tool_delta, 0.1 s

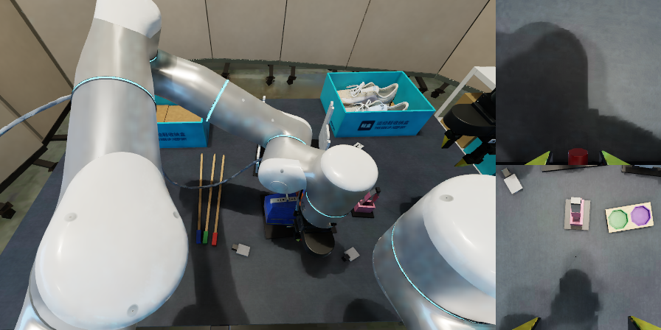R 529 443 380, 0 100 0, -1 0 100, 61. L 173 689 258, 0 100 0, -100 0 -9, 34. Camera 736, 0 79 61, 100 0 0

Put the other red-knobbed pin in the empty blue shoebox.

R500500500500500500501 L497502509500500500501
